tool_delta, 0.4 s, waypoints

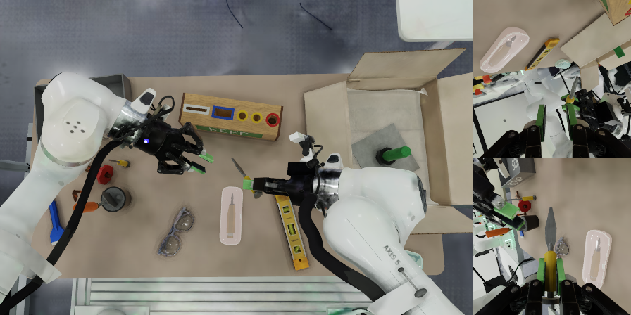R 22 714 18, -81 58 8, 57 82 -8, 16. L -85 716 67, 79 46 -40, 59 -39 71, 30. Camera 904, -1 99 11, 100 1 0

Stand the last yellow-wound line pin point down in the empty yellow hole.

R568489510484494549485 L544421403492528465499
